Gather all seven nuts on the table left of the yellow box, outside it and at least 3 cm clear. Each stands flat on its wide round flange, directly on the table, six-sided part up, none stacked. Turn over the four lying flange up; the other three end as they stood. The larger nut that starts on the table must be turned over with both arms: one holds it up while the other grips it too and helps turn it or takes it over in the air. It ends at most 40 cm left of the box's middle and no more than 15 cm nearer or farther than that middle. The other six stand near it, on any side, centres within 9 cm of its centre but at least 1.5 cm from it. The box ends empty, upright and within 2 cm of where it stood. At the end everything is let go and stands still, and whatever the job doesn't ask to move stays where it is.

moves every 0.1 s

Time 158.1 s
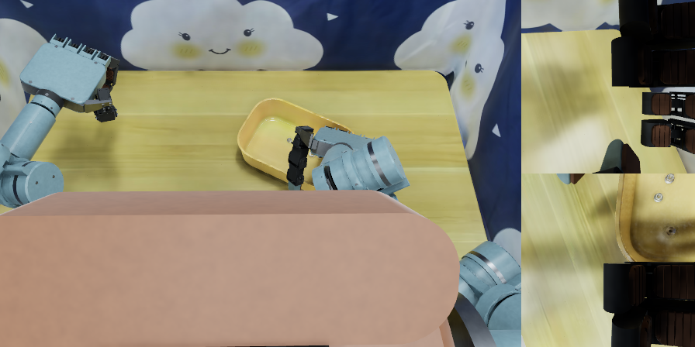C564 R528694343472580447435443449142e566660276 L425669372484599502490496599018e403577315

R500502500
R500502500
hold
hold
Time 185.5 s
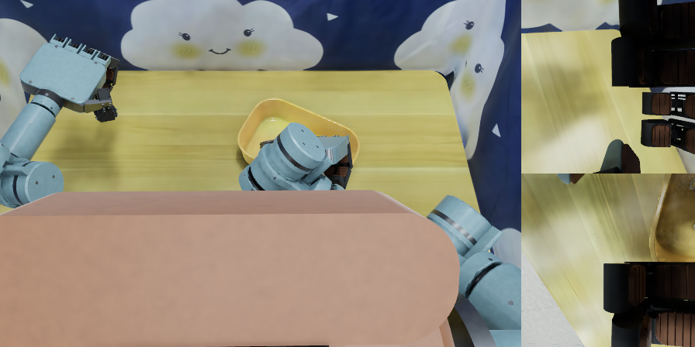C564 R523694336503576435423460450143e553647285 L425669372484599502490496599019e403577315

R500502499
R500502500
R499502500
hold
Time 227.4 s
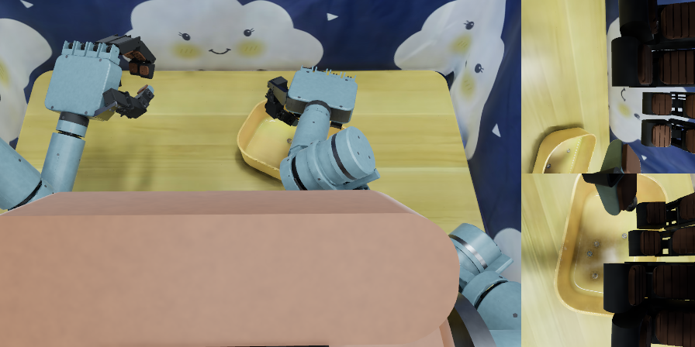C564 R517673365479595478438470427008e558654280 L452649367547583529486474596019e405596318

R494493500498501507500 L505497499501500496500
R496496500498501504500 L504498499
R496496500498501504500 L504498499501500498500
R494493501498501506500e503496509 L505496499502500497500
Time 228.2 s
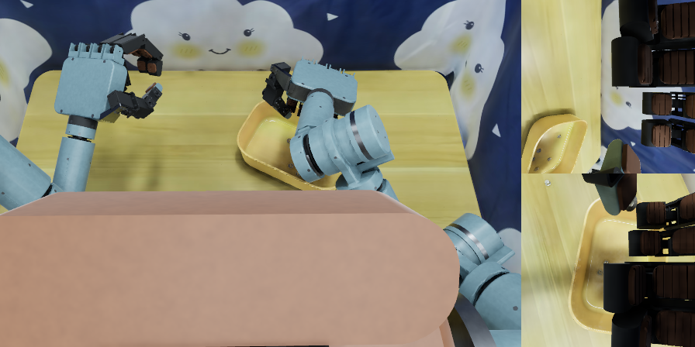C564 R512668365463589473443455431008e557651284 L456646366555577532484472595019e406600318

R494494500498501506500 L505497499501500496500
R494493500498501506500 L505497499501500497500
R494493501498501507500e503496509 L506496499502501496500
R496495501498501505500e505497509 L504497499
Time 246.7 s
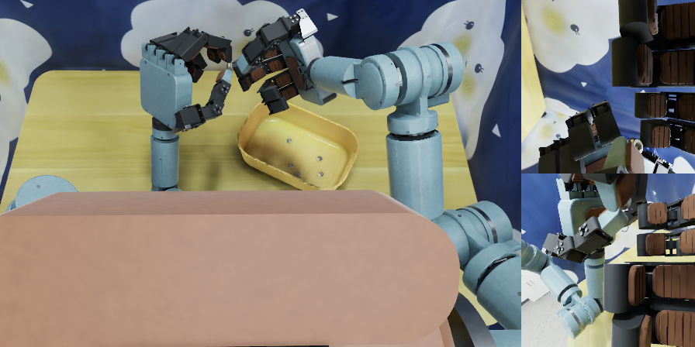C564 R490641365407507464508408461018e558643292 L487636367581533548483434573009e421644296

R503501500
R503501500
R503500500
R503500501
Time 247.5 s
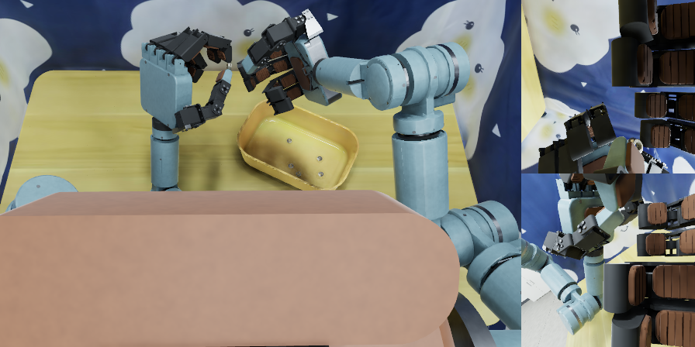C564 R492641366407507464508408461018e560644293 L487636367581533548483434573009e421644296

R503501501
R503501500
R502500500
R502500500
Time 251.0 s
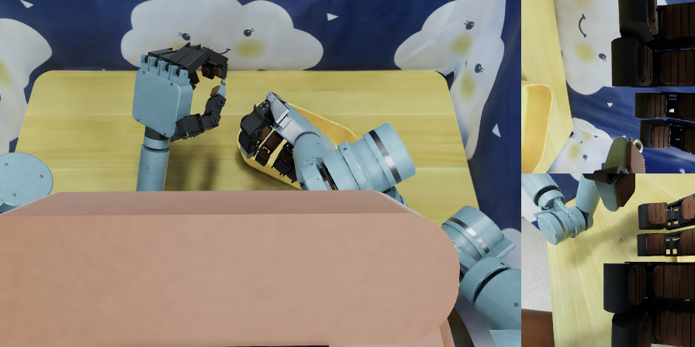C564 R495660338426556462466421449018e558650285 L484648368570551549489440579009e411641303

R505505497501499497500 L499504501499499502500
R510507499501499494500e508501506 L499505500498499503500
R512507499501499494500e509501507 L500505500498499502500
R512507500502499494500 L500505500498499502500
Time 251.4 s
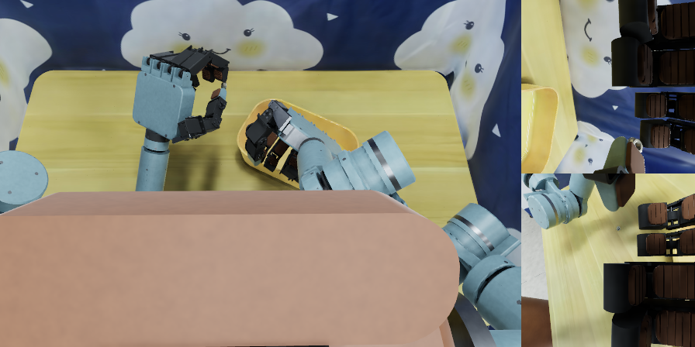C564 R499664336432562462461425447018e561651286 L484651368568555548490441581009e410641303

R511508499502499494500 L500506500498499503500
R510507499502499495500 L499505500
R511506502502499494500 L499505499499499502500
R511506505502499493500 L499505499498498503500
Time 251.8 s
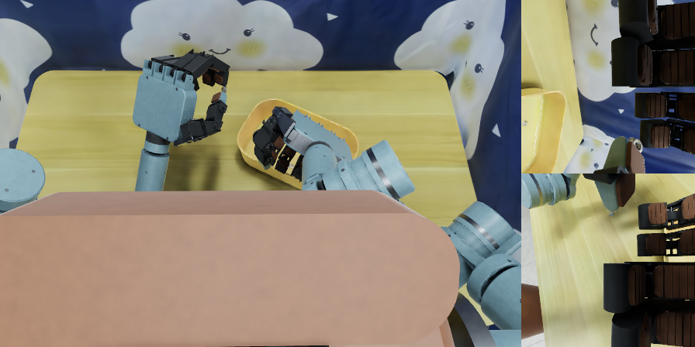C564 R503666336438569462456430445018e563652287 L484653368565559548491443581009e409641303

R510506506502499493500 L499505498498499503500
R511506506502499493500 L499505499498499503500
R510505505502499494500 L499505499498499503500
R509505506502499494500 L499505498498499503500
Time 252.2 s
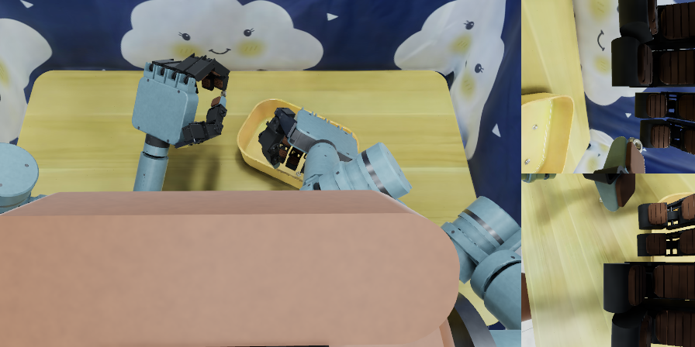C564 R508669339447577464449437441018e565652289 L483656367560564548492445583009e407639305

R510505508503498493500 L498505498498499503500
R510506508503498492500 L498505498498499503500
R510506507503499492500 L498505498497498503500
R506503504502499495500e498502496 L499503498
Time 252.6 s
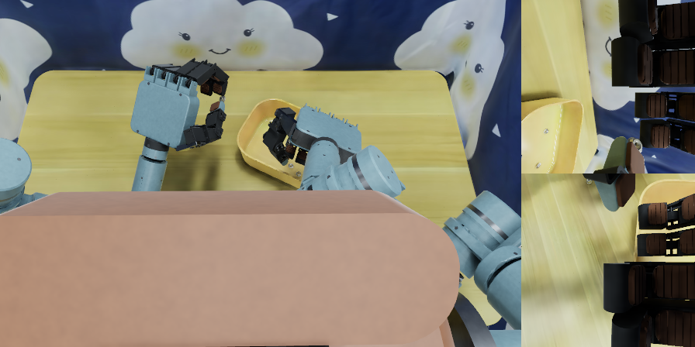C564 R511671342456583466444445438018e567652290 L482658367556568547493448585009e405638306

R506504505501499494500e498502496 L499503498499499502500
R508506507502499492500 L498505497498498504500
R508505508503499492500 L498505496497499504500
R508505507502499492500 L498504497497499503500
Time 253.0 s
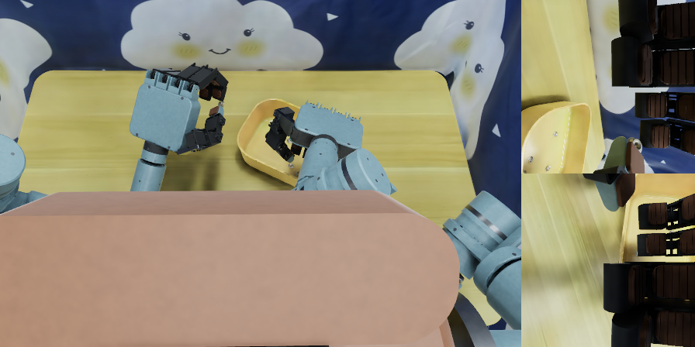C564 R515674345467589469439455435018e567653290 L482660365551573545494451587009e404637307

R508506508503498491500 L497504497498498503500
R508506509503498491500e499502497 L497505495498499504500
R508506509503498491500e498502496 L497505495497499504500
R505505506502499493500 L498503497497499503500e502493504
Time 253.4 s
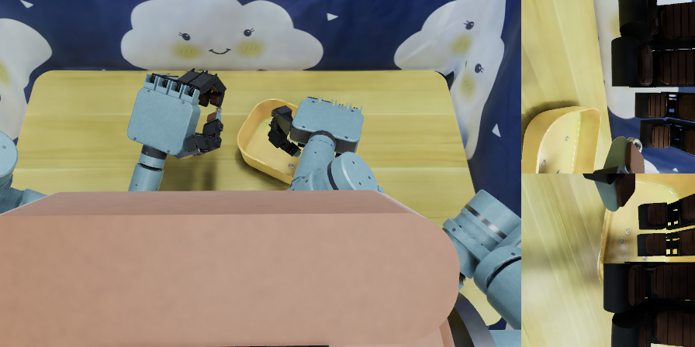C564 R519676350480594473436467431018e568653290 L480662363546578543494454588009e402635308

R506504507502499492500 L498503496498499503500e503493504
R507505509503498491500 L497505494498498504500
R507506510503498490500 L496505494497498504500
R505504507502499493500e497503494 L497503496498499502500
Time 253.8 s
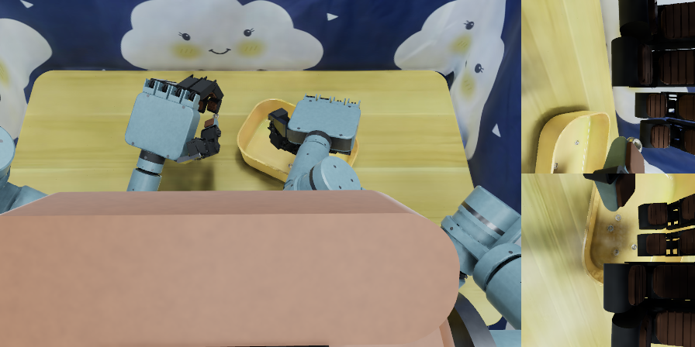C564 R522679353493597475434477429018e568652291 L479664361540581542495456590009e402632310

R505503507503499493500e496505492 L497503496498499503500
R507506507503498491500 L495505494497499505500
R508507509503498490500 L495505494497499504500
R505505507502499493500 L497503496498499502500
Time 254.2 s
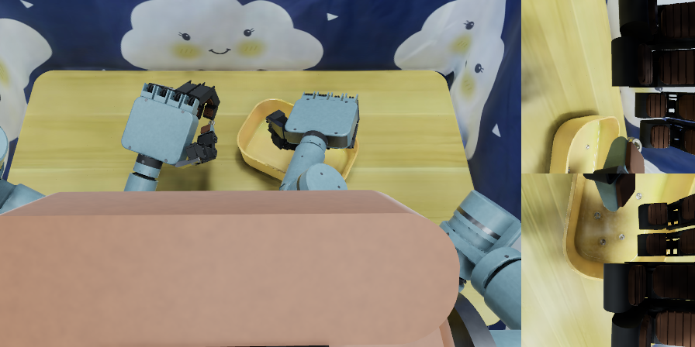C564 R525681357507598480433490426019e567653289 L477666359535585539496460591009e401631311

R505504506502499493500e496504492 L496503495498499503500e503493503
R506505508503498490500e495505489 L494505493498498505500e503492504
R507508507502498490500 L495505493498499505500
R505505505502499494500 L497503496498500502500
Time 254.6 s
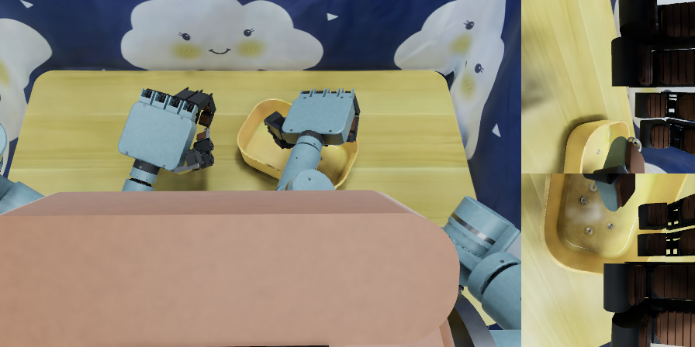C564 R527682360520597485434502425019e566654286 L475668356528588537496463593009e402628312

R505505505502499493500 L496503495498499503500
R507507507503498489500e495504490 L493506493497498505500
R508507508504498489500e494505487 L493506492497499504500
R505506502501499494500 L496503496
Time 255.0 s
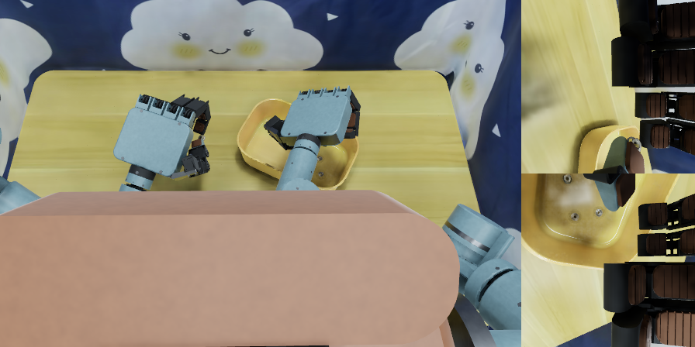C564 R530685363534594490437515424019e564656284 L473671354522591534497466594009e401627312

R502507501500500497500 L498502498499500502500e505495502
R502512501501500497500 L496503497499499503500e505494502
R503513501501499496500e494504487 L497503496499499503500
R503513501501499496500e493505485 L497503496
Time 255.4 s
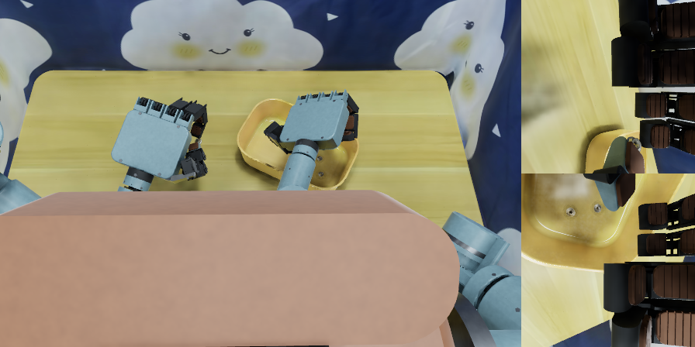C564 R531689364539592492439519423019e563657281 L471672352519593533497467594009e402626313

R503516499500500497500 L496503496499500502500
R502514500501500496500 L496504496498500503500
R502509500501500497500 L497502498
R501509500 L497502498500499502500
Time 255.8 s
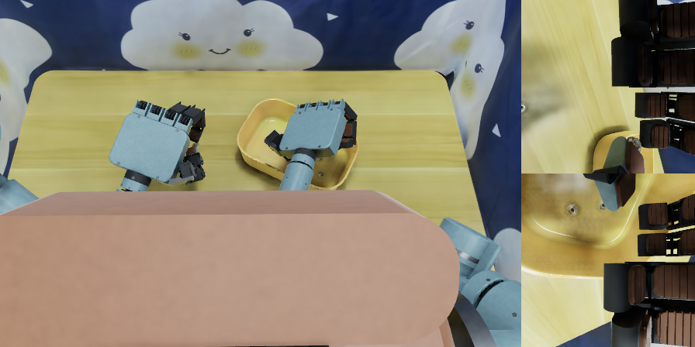C564 R532695364542590493439522424019e561657278 L469673351515594531497469595009e402625313

R500513500e491500489 L497503497499499502500
R500513500e490500488 L497503497499500502500
R500515498 L497503497499500502500e505496501
R500514500 L497503497499499502500e505496501
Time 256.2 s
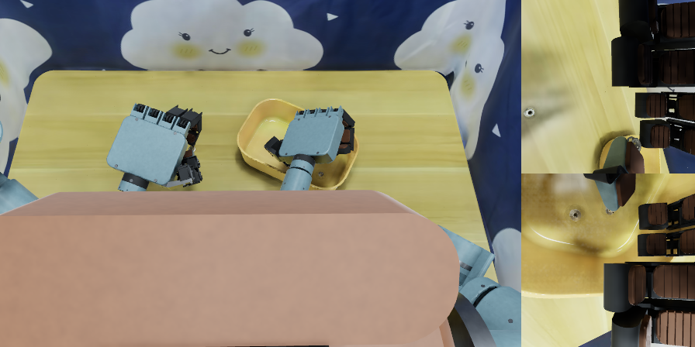C564 R532701364542591493439522424019e557656276 L468675350512595530497470595009e402624313

R500513500 L497502497499499503500
R500512500 L497503497
R500510500 L497502498500500501500
R500505500e492497494 L495505496499500504500
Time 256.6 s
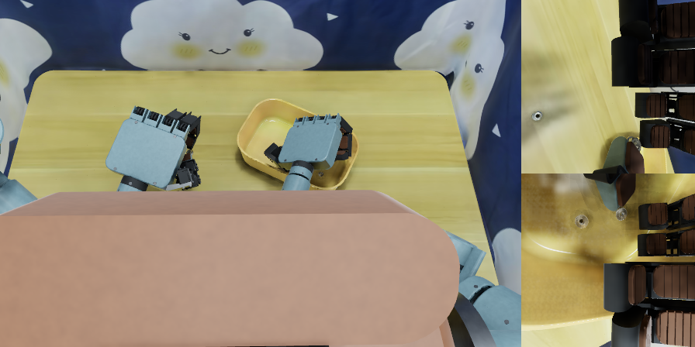C564 R532706364542590493440523424019e554655275 L467676348508595529498471596009e403624313

Re495499493 L492507494498499505500
R500502498 L491507493498499505500
L494505495499500503500
L494505496499500503500
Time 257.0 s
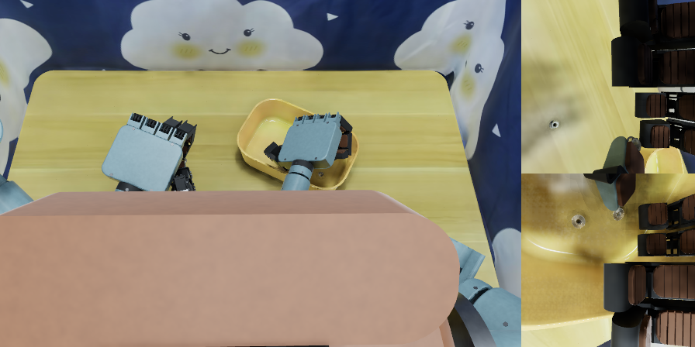C564 R532706364542590493440523424019e553654274 L463679346502596527499473596009e402624314

L492508494498499505500
L492508494498499505500
L493507495499500504500
L492507495499500503500
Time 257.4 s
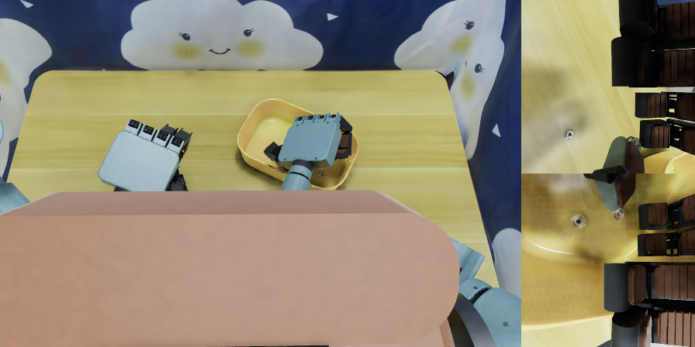C564 R532706364542590493440523424019e553654274 L460682343495597525500475597009e402624313

L491508494499500504500
L491509494499500505500
L492508495499500504500
L492508495499499504500
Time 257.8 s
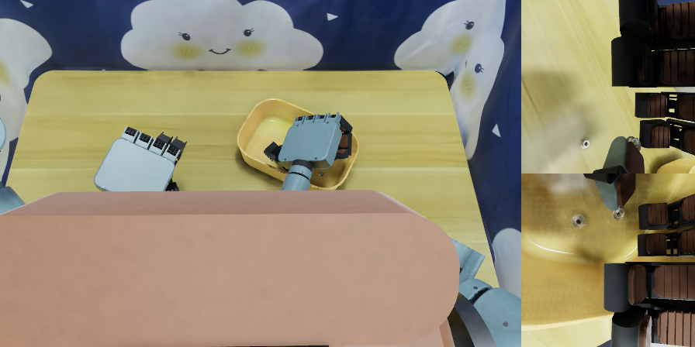C564 R532706364542590493440523424019e553654274 L456685341488597523501477597009e402625313

L491509495499499505500e505500499
L492509495499500505500e505500500
L494507495499500504500
L493508495499499504500
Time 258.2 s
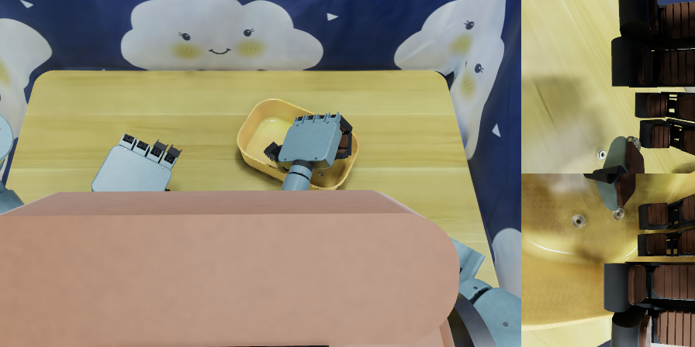C564 R532706364542590493440523424019e553654274 L452689339481596521502479598009e403625313

L493510495498499505500
L493510495498499505500
L494509496499499504500
L496510496499500503500
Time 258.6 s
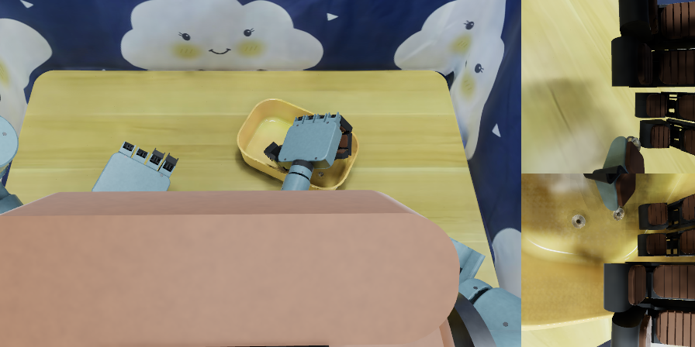C564 R532706364542590493440523424019e553654274 L450693337474595519502481598009e404627312

L497510497499500502500
L497510498499499502500
L497509498499499502500
L497508498499499502500
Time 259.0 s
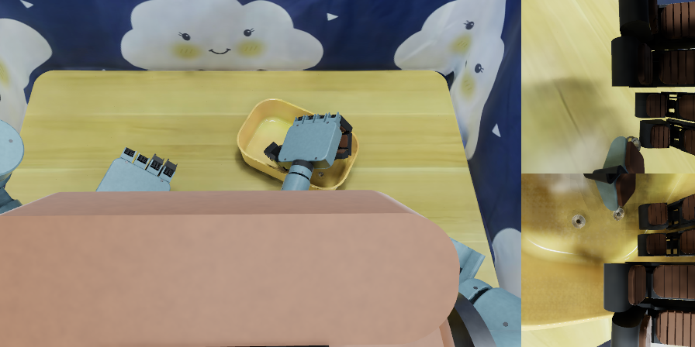C564 R532706364542590493440523424019e553654274 L448697336471594517501482598009e404629311

L498508498
L499505498
L499504499
L500506500
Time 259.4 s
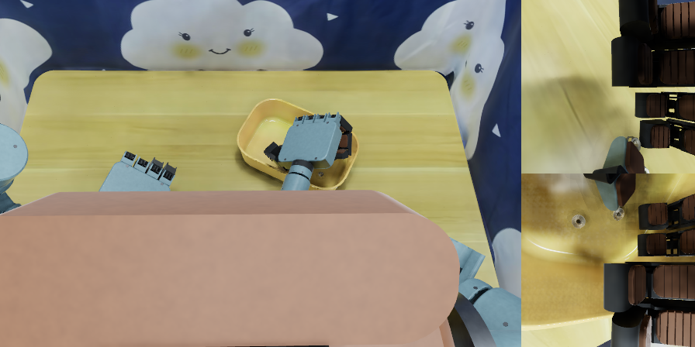C564 R532706364542590493440523424019e553654274 L448700336470594517501483598009e404631310

L500506500499500501500
L499505500
L500504500
L500504499
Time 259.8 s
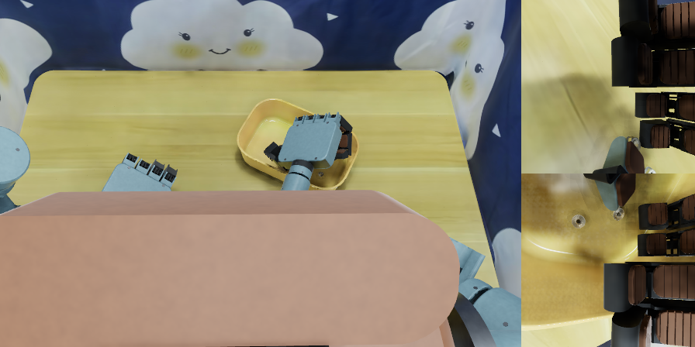C564 R532706364542590493440523424019e553654274 L448702336469594516501484599009e404632310

L500504500
L500504500
L499503499
L500503499
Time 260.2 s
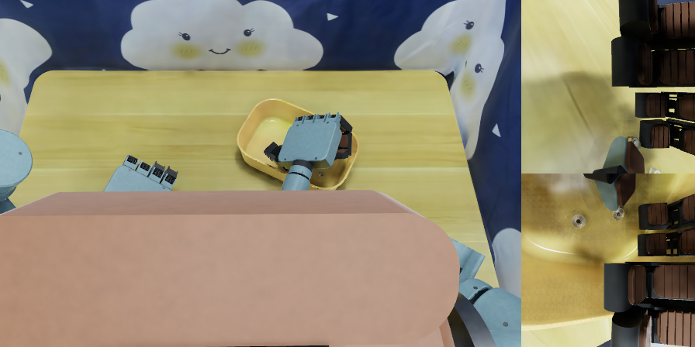C564 R532706364542590493440523424019e553654274 L447704335469594516501484599009e404633309

L500503500
L500502500
L500502500
L500502500
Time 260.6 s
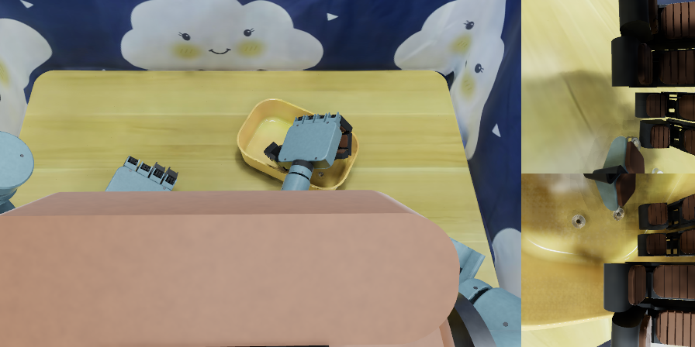C564 R532706364542590493440523424019e553654274 L447705336469594516501484599009e404634309

L500503500
L500503500
L500502500
L500502499
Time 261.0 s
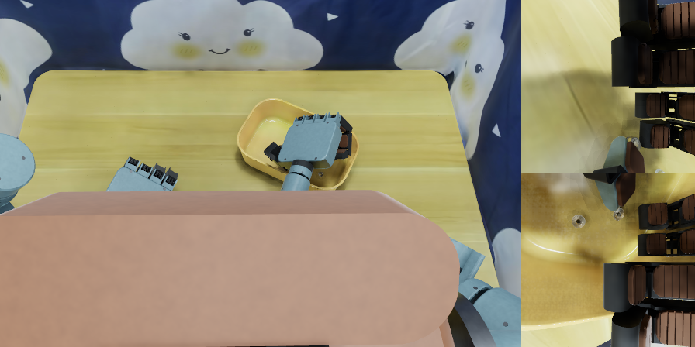C564 R532706364542590493440523424019e553654274 L447706336469594516501484599009e404634308

L500502499
L500502500
hold
hold
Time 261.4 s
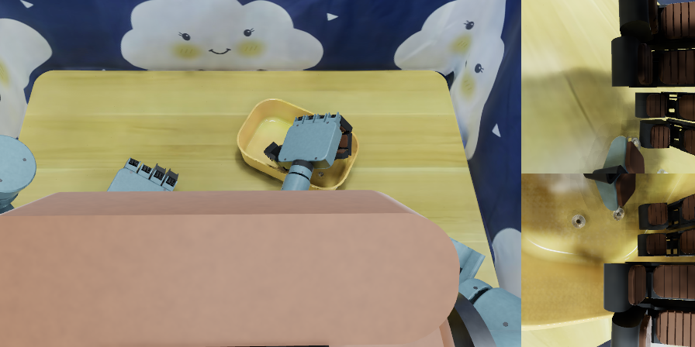C564 R532706364542590493440523424019e553654274 L447706336469594516501484599009e404635308

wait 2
L500502500
L500502500
L500502500
L500503500
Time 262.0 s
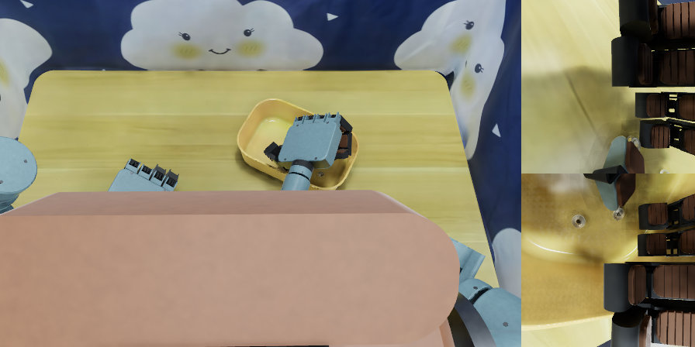C564 R532706364542590493440523424019e553654274 L447707336469594516501484599009e404635307

L500503500
L500502500
L500502500
L500502500
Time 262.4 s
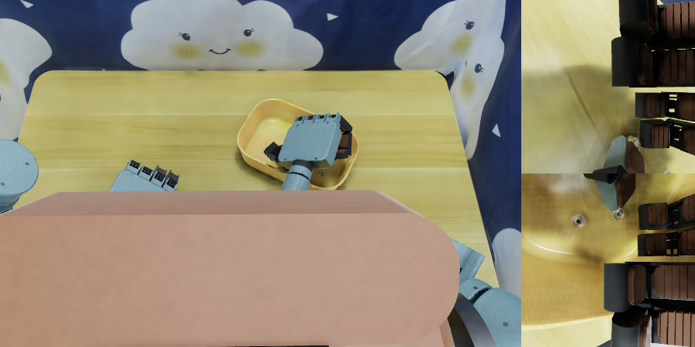C564 R532706364542590493440523424019e553654274 L447708336469594516501484599009e404636307

L500502500
L500502500
hold
L500502500
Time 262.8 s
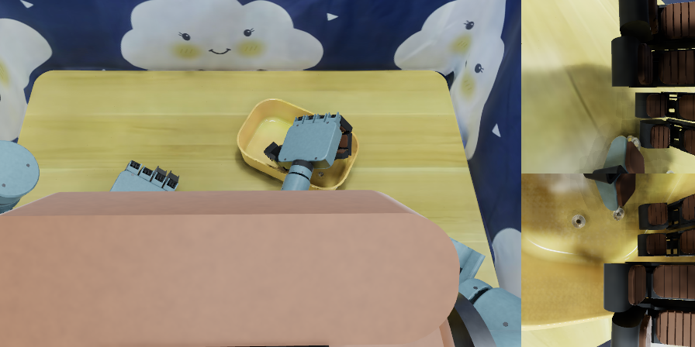C564 R532706364542590493440523424019e553654274 L447709336469594516501484599009e404636307

L500502500
hold
L500501500
L499502500
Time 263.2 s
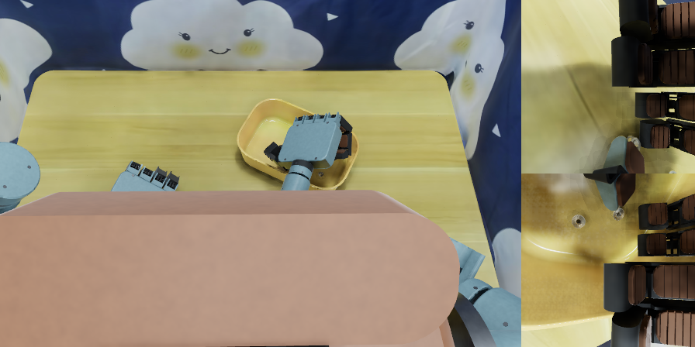C564 R532706364542590493440523424019e553654274 L447709336469594516501484599008e404637306

L500502500
L500502500
L500500500
hold
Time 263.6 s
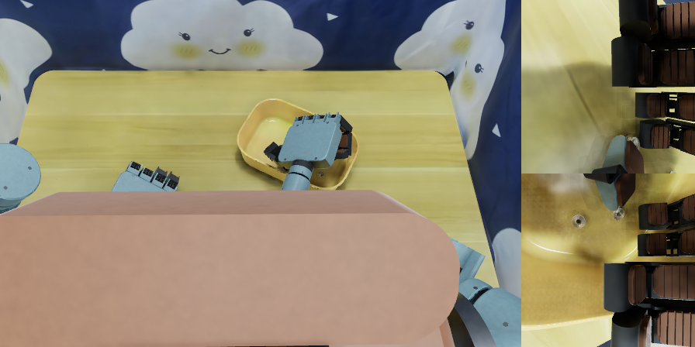C564 R532706364542590493440523424019e553654274 L447710336470594516501483599008e404637306

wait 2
L500500500500500500509
L500499500500500500509
L500498500
hold
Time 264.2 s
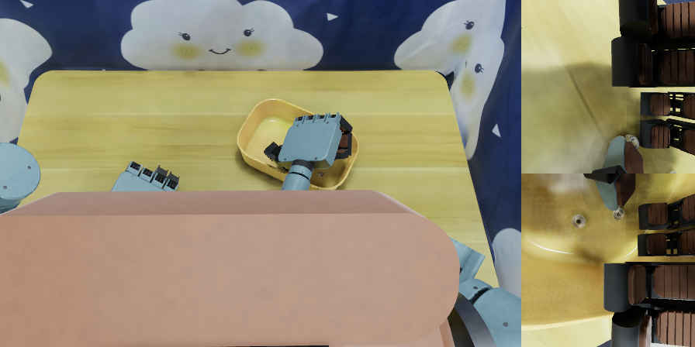C564 R532706364542590493440523424019e553654274 L447709336469594516501483599013e404637306

L500497500
L500495500
L500490500500500500507
L500486500500500500506
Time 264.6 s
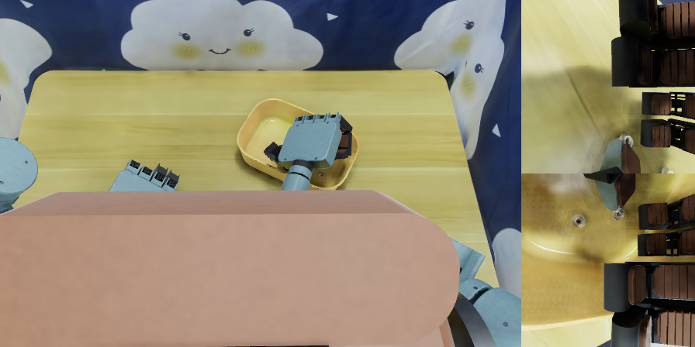C564 R532706364542590493440523424019e553654274 L448706335469594516501484599019e404634308

L500477501
L500468501
L501465501
L501465501
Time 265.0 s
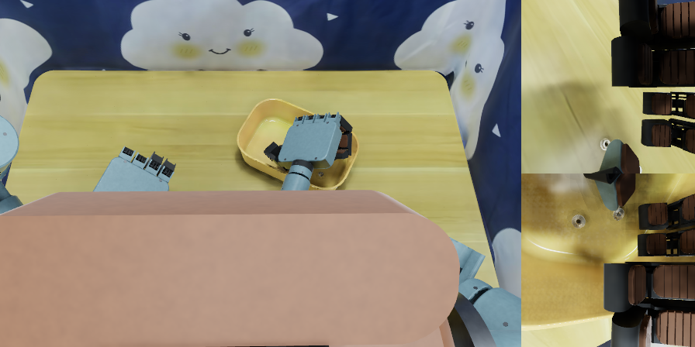C564 R532706364542590493440523424019e553654274 L448693335469594516501484599020e404626312

L501480501
L501495501
hold
hold
R500500499
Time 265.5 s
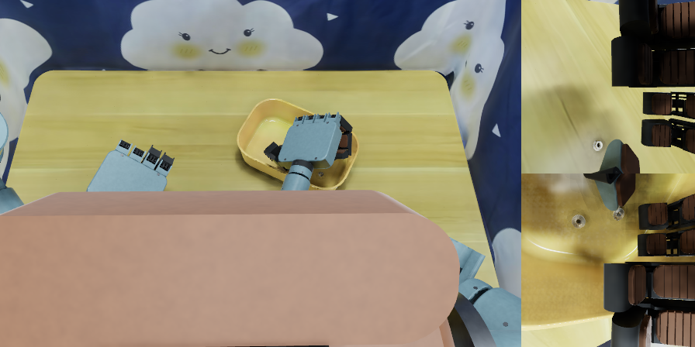C564 R532706364542590493440523424019e553654274 L448690335470594516501484599020e404623314

R501500499
R502500499
R502500499
R502501498
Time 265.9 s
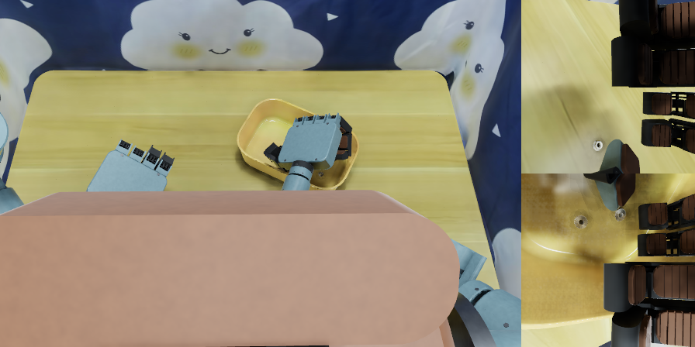C564 R532706364542591494440522423019e554655274 L448690335470594516501484599020e404623314

R502501498
R503501499
R503500499
R502500498
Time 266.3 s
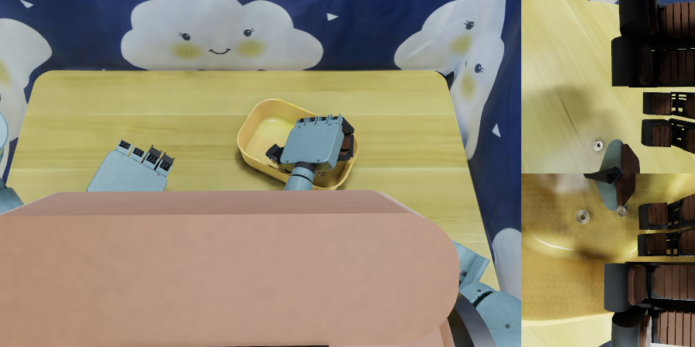C564 R533706363542591494440522423019e555656273 L448690335470594516501484599020e404623314

R502501498
R502500499499499499500
R502500499
R502501498
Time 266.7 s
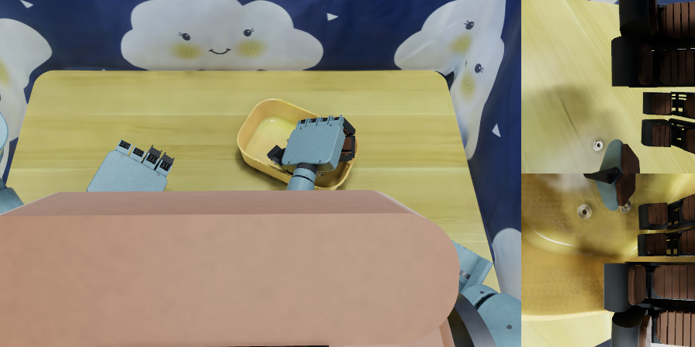C564 R534706363543590493441522423019e557657273 L448690335470594516501484599020e404623314

R502501498
R502500499
R501501499
R500502500
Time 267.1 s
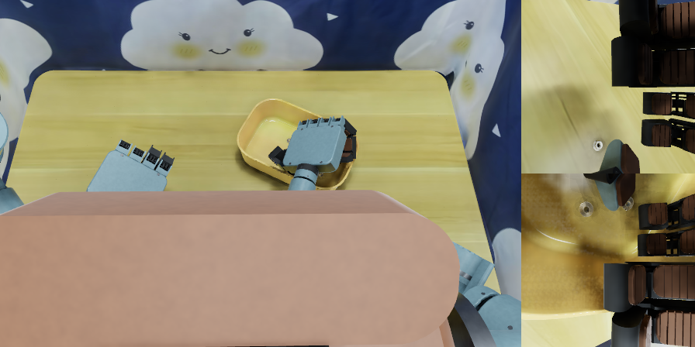C564 R534706363543590493441522423019e558658272 L448690335470594516501484599020e404623314

R500502500
hold
R501501499
R500502500
